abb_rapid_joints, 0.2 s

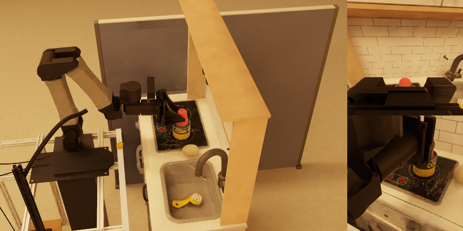R joints -4 84 23 59 0 0, 404 -30 156, 100 -8 -4, -8 -100 0, 34. Camera 229 -1079 1074, 11 75 -65, 99 -14 0
MoveAbsJ [-4.2,83.6,22.9,58.6,0.1,0.0], vmax, fine, tool0;
g_MoveTo 34.0;

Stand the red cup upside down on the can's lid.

g_MoveTo 73.4;
